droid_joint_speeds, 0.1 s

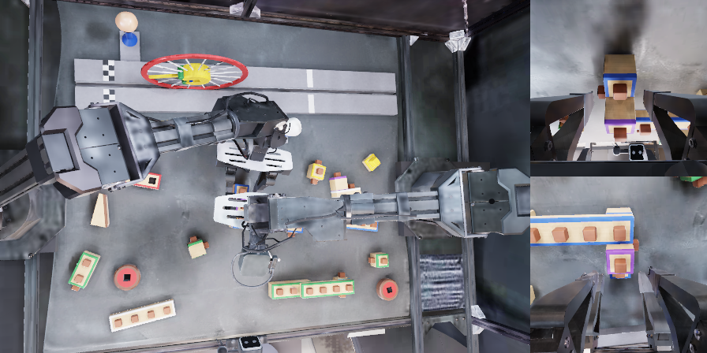R joints 2 29 -16 -1 75 -81, -11 23 94, 1 0 -100, 11 99 0, 49. L joints 17 35 -7 -29 76 -57, 27 17 50, -50 5 -87, -11 -99 0, 47. Camera -4 197 870, 7 -27 -96, -2 -96 27

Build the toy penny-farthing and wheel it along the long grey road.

[-0.01, 0.08, 0.20, 0.01, -0.29, -0.01, 0.24, -0.09, 0.09, 0.13, -0.06, -0.27, 0.04, 0.25]
